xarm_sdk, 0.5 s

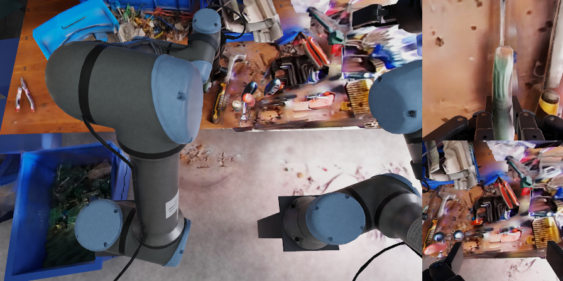R 368 -334 483, 48 2 -88, 0 -100 -2, 88. L 502 13 38, 0 0 -100, -23 -97 0, 21. Camera -37 10 985, 31 0 -95, -2 -100 -1
right.set_servo_cartesian([368.4, -334.1, 483.0, -178.7, -28.4, -0.4])
right.set_gripper_position(850)
left.set_servo_cartesian([502.5, 13.5, 37.5, -180.0, 0.2, -13.6])
left.set_gripper_position(206)

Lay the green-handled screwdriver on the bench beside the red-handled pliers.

left.set_servo_cartesian([469.2, 51.2, 160.4, -180.0, 0.1, -13.7])
left.set_gripper_position(0)
